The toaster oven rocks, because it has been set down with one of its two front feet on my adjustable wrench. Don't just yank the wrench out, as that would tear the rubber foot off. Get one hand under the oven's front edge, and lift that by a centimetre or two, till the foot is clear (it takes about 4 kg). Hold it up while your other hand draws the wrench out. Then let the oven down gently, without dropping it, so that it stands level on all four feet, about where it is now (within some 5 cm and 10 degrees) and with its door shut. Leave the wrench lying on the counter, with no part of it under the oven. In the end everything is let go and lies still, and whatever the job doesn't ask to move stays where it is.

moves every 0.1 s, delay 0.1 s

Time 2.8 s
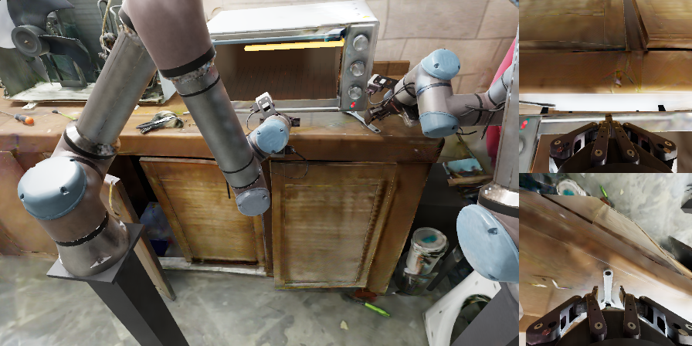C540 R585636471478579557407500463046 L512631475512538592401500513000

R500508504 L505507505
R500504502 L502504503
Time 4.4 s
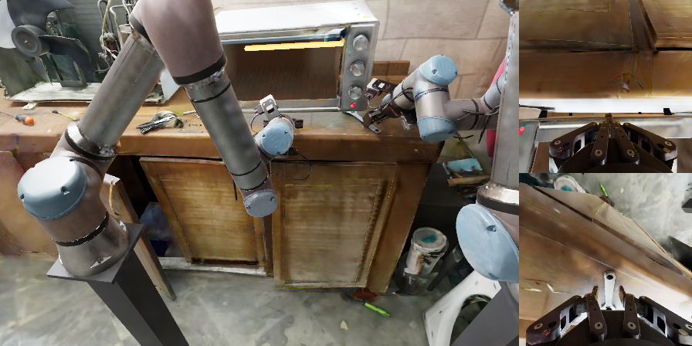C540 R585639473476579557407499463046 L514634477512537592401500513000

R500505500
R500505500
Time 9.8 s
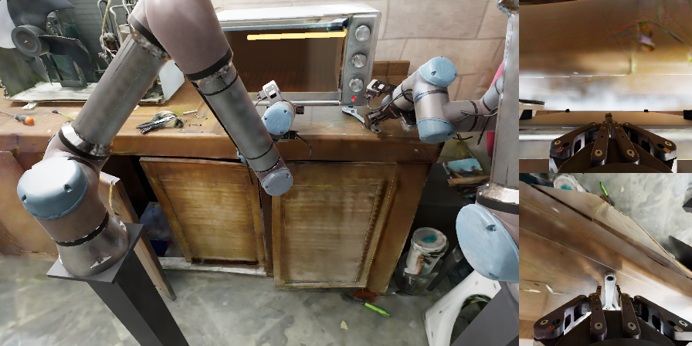C540 R585640473477578558407500463026 L516631494513538592401499514000

R500500500500500500479 L499492502
R500500500500500500479 L499493502
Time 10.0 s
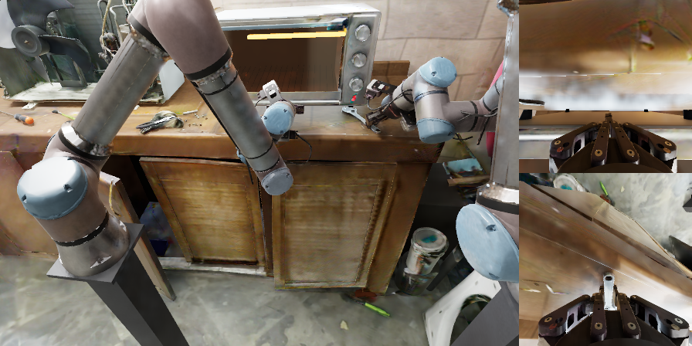C540 R585640473477578558407500463021 L516631494513538592401499514000

R500500500500500500479 L499493502
L499493502
L500493502
R501499500 L499493502
R501497500 L499493502
R502496497 L499493502
R503495495 L499493502
R505495489 L499494502
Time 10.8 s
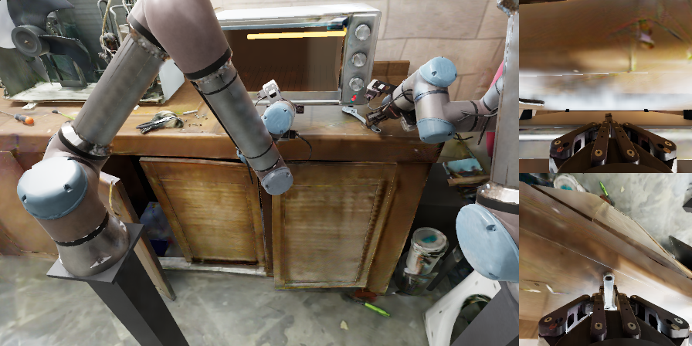C540 R585640473476578558407500463021 L516631494513538592401499514000

R506496485 L499494502
R508496479500498500490 L499494502
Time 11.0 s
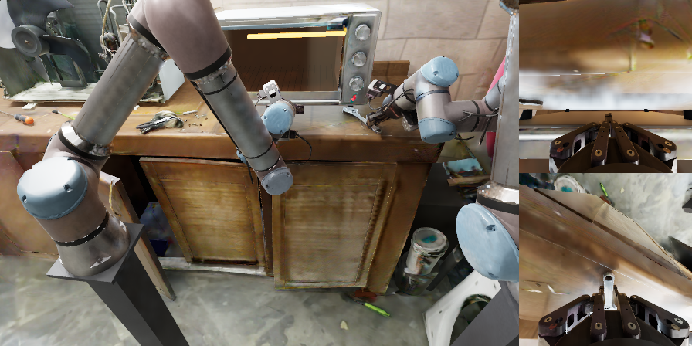C540 R586640471477578557407499463021 L516631494513538592401499514000

R510496475500497500490 L500494502
R506496480500489500490 L500494502
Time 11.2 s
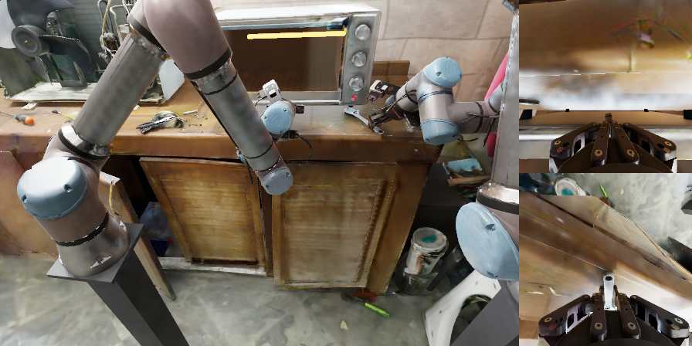C540 R587639469476579557407499462021 L516631494513538592401499514000

R502495485500482500490 L499494502
R498495492500476500490 L499494502
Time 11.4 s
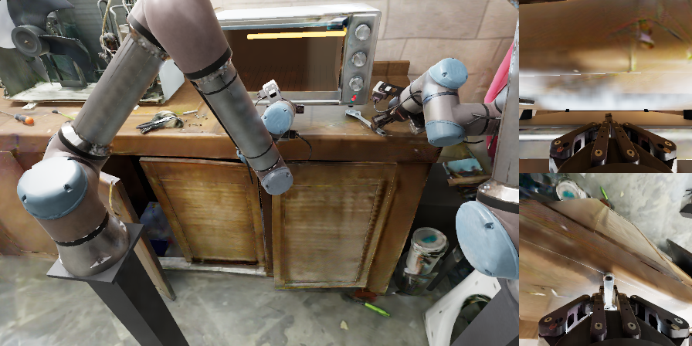C540 R588639466474579556409499459021 L516631494513538592401499514000

R495495496501472500490 L499494502
R494495498501470500490 L499494502
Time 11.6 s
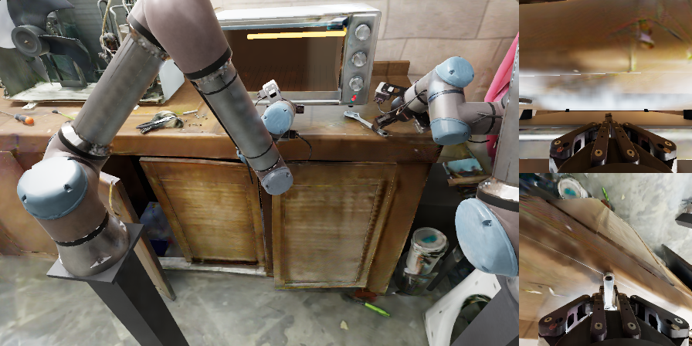C540 R587639465469579553413499451021 L516631494513538592401499514000

R493495501501469500490 L499494502
R493496501501469500490 L499494502
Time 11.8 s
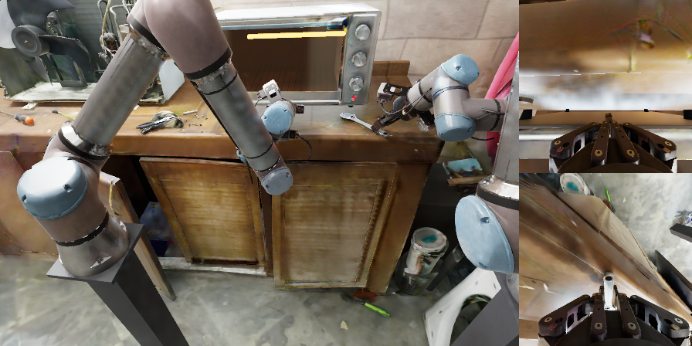C540 R587639464463579549420499440021 L516631494513538592401499514000

R493496501501469500490 L499494502
R493497501501468500490 L500494502
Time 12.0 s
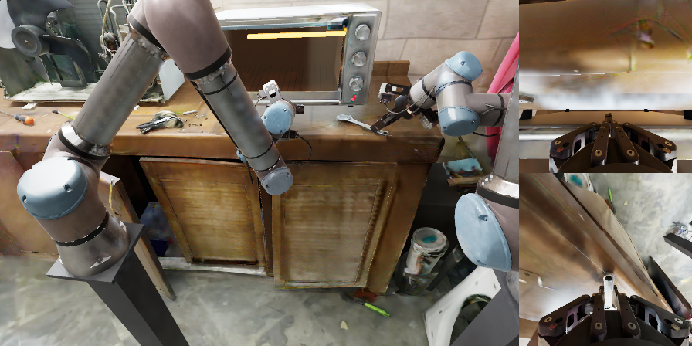C540 R586639464457579544428499430021 L516631494513538592401499514000

R493497501501468500490 L499494502
R493497502501468501490 L499494502
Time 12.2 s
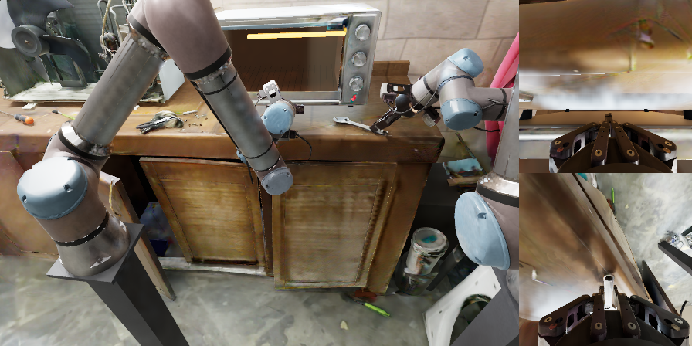C540 R585639464452579538438500421021 L516631494513538592401499514000

R493497501501468501490 L499494502
R493499501500468501490 L499494502
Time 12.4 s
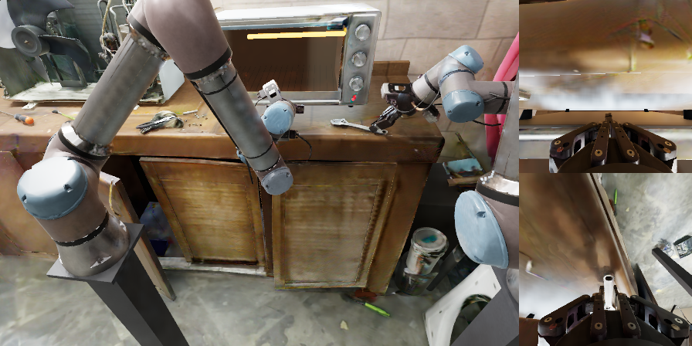C540 R584639464447579531450500414021 L516631494513538592401499514000

R493501501500468500490 L499494502
R494503501500472500490 L499494502
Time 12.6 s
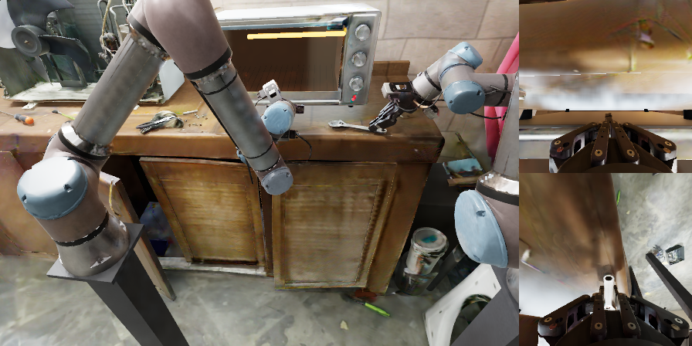C540 R583638464443579523462500408021 L516631494513538592401499514000

R494503501500475500490 L499494502
R495503500500480500490 L500494502
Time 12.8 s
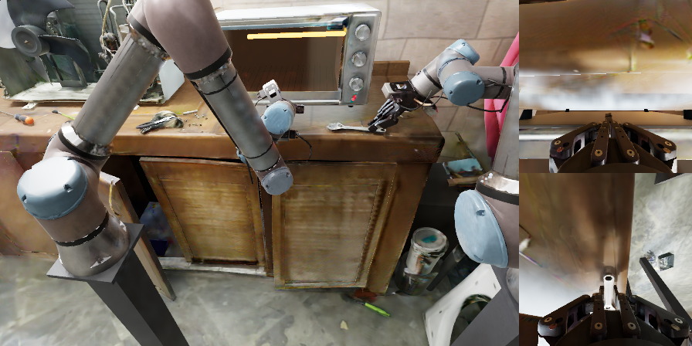C540 R582639464441579516473500404021 L516631494513538592401499514000

R496502500500485500490 L500494502
R497501500500490500490 L500494502
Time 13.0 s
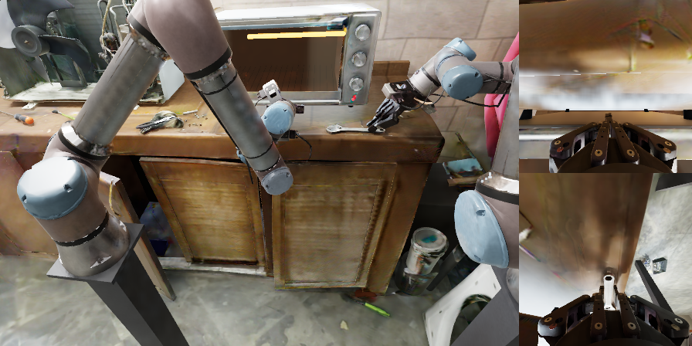C540 R582639464439579511482499402021 L516631494513538592401499514000

R498501500500494500490 L499494502
R499500501500497500490 L499494502
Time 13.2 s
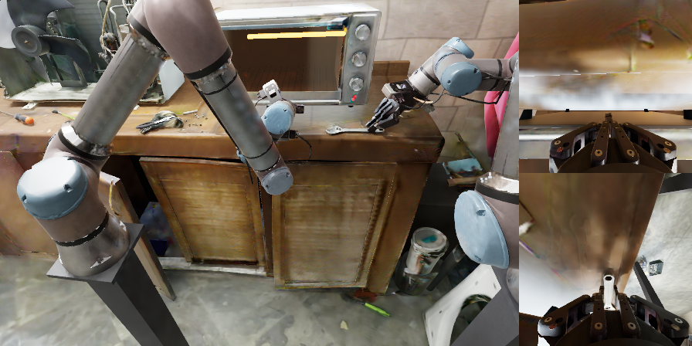C540 R581640464439579508487499401021 L516631494513538592401499514000

L499494502
L499494502
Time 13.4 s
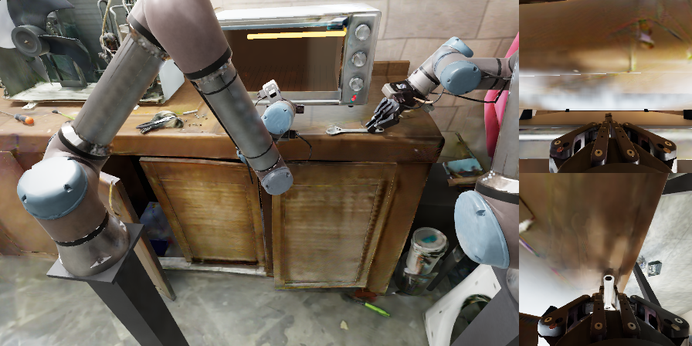C540 R581640464439579507488499401021 L516631494513538592401499514000

L499494502
L499494502
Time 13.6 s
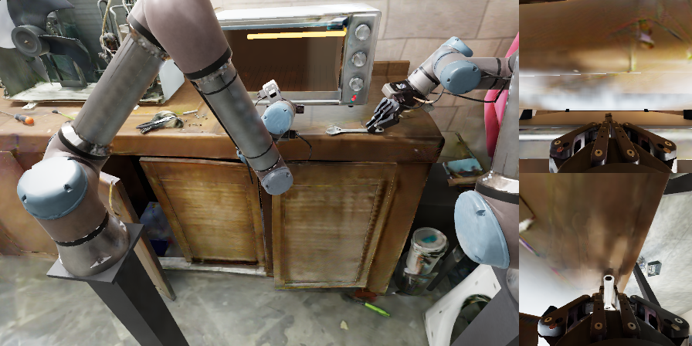C540 R581640464439579506489499401021 L516631494513538592401499514000

L499494502
L500494502
L499494502
R500500500500500500524 L499495502
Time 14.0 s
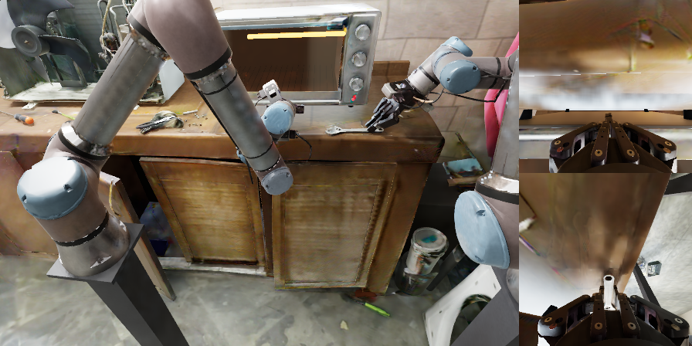C540 R581640464439579506489499401021 L516631494513538592401499514000

R500500500500500500524 L499497502
R500500500500500500524 L499499501
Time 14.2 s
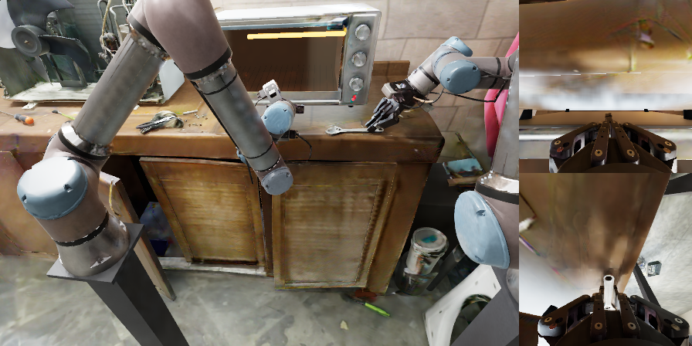C540 R581640464439579506489499401021 L516631494513538592401499514000

R500499500500500500524 L499500501
R500498500500500500517 L499502501
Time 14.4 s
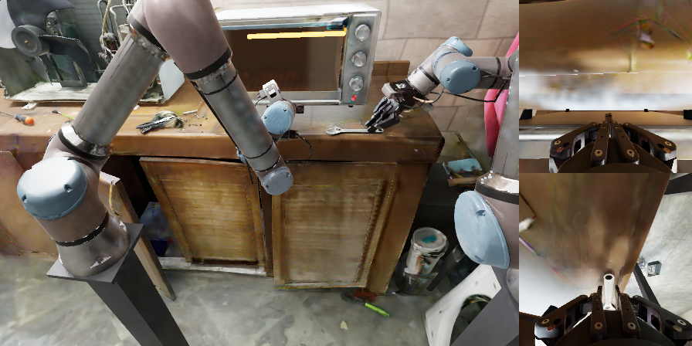C540 R581640464439579506489499401036 L516631494513538592401500514000

R500497500 L499503500
R500496500 L499503500
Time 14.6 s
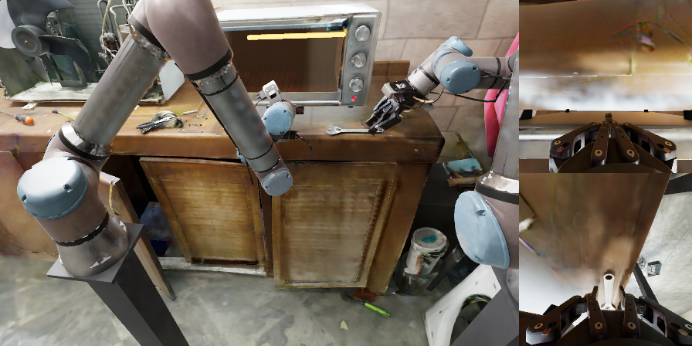C540 R581640464439579506489499401045 L516631494513538592401500514000

R500494500 L499503500
R500493500 L499503501
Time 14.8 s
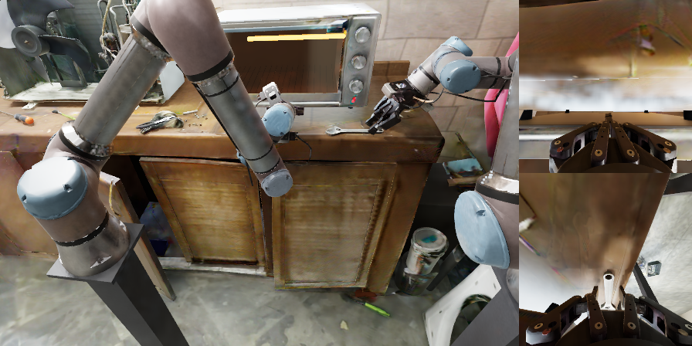C540 R581639464439579506489499401045 L516632493513538591401500514000

R500492500 L499503501
R500492500 L499502501
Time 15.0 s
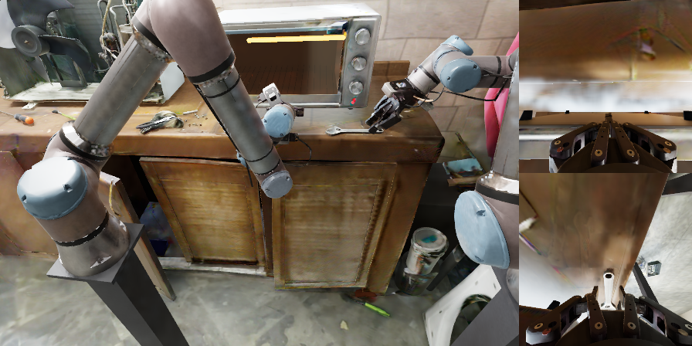C540 R581639464439579506489499401045 L516633493513538591401499515000

R500492500 L499502501
R500492500 L499502501
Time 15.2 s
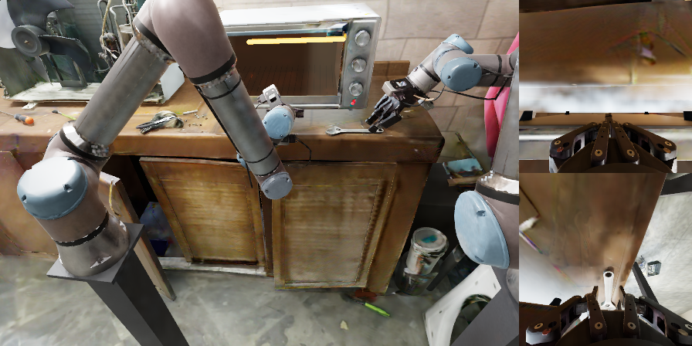C540 R581638464439579506489499401045 L516634493513538591401499515000

R500492500 L500502501
R500492500 L500502501
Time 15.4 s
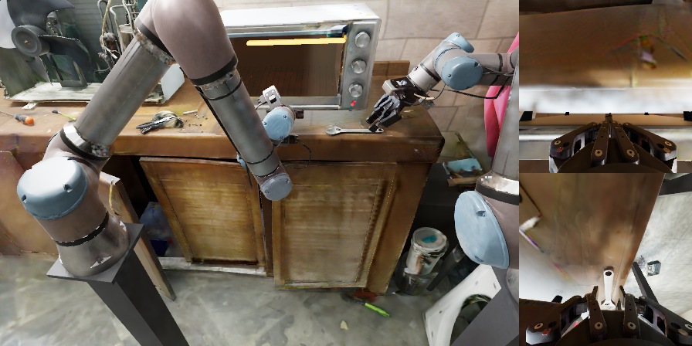C540 R581637464439579506489499401045 L516635493513538591401499515000

R500492500 L500501501
R500492500 L500501501
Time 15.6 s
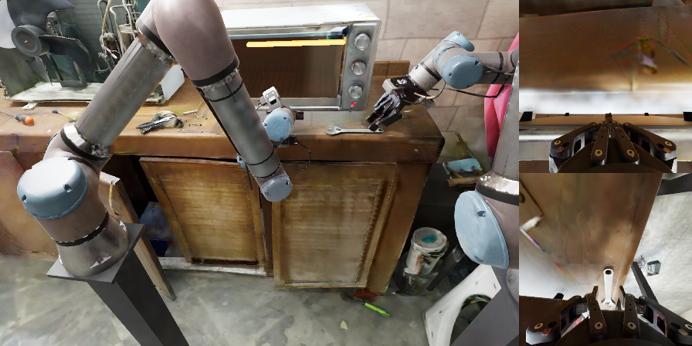C540 R581636464439579506489499401045 L516636493513538591401499515000

R500492500 L500501501
R500492500 L500501501
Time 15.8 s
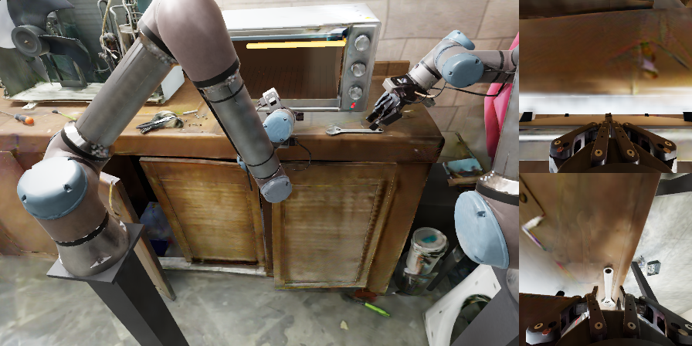C540 R581635464439579506489499401045 L516637493513538591401499515000

R500492500 L500501501
R500492500 L500501501
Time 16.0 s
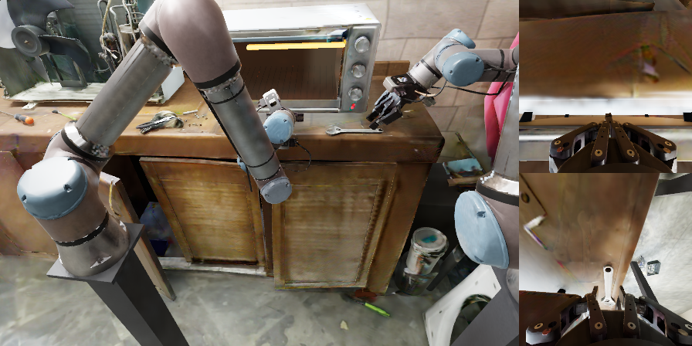C540 R581635464439579506489499401045 L516638493513538591401499515000

R500491500 L500501502
R500491500 L500501502
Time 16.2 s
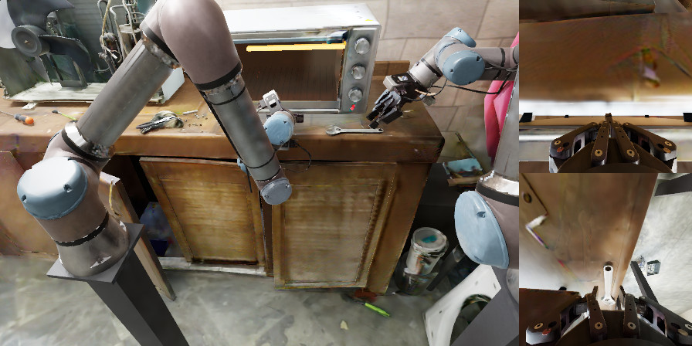C540 R581634464439579506489499401045 L516639492513538591401499514000

R500491500 L500502502
R500493500 L500502502
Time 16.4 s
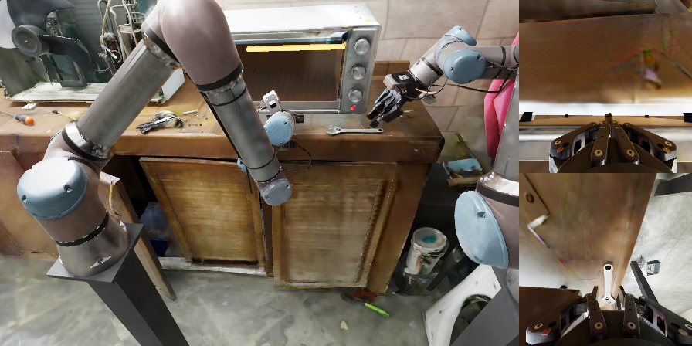C540 R581633464439579506489499401045 L516639493513538592401500514000

R500495500 L499502501
R500497500 L499501501
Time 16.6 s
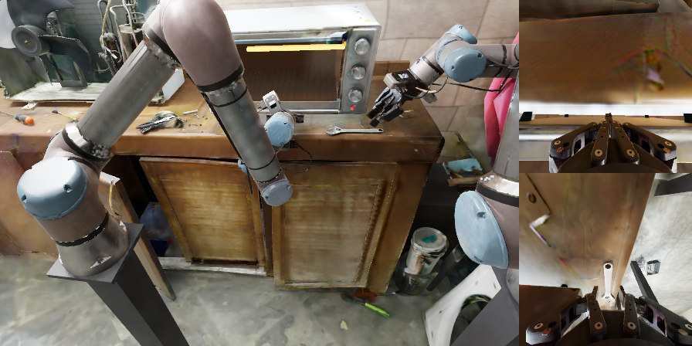C540 R581632464439579506489499401045 L516639493513537592401500514000

hold
hold
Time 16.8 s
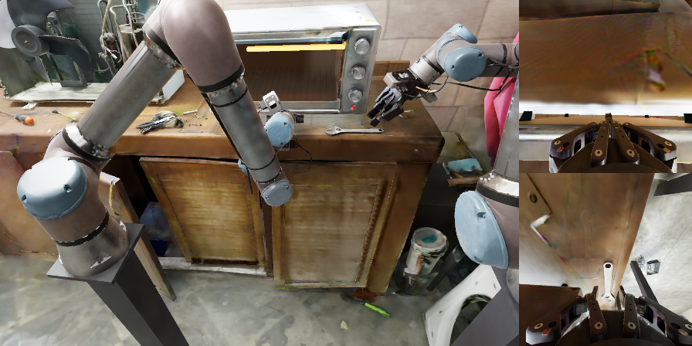C540 R581632464439579506489499401045 L516639493513537592401501514000

hold
hold
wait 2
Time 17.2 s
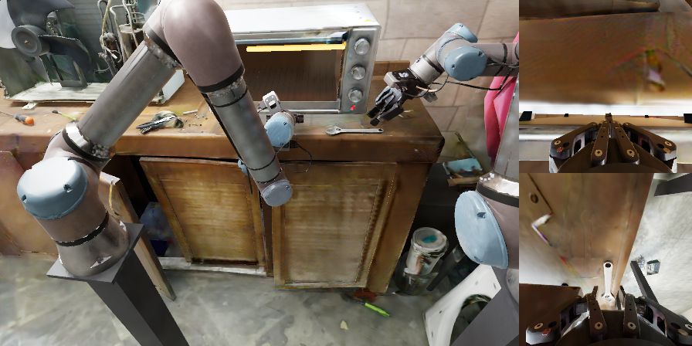C540 R581631464439579506489499401045 L516639493513537592401501514000

R501497500 L500501498
R503493499 L500501495
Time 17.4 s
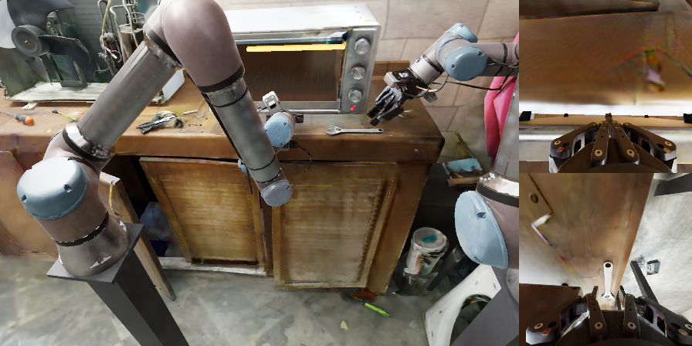C540 R581631464439579506489499401045 L516639493513537592401501514000

R506485493500506500500 L499501488
R510479487500511500500 L498501481
